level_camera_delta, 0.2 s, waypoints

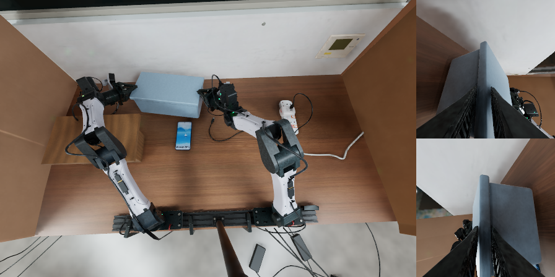R -37 655 486, -70 29 65, 25 96 -15, 20. L -370 663 523, 68 33 65, 43 -90 1, 22. Camera 803, -1 93 36, 100 1 0

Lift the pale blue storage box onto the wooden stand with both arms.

R483384486510492505480 L517378476512501501478
